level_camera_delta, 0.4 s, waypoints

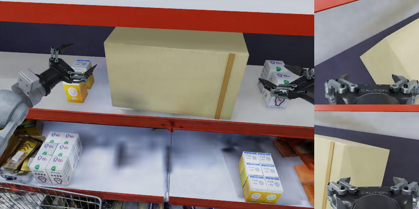R 354 375 621, -43 8 90, 88 -20 44, 100. L -230 372 710, 51 -9 85, 75 53 -40, 101. Camera 913, 1 63 77, 100 -2 0

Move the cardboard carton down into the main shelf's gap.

R480510540527491459501 L530510540519506538499
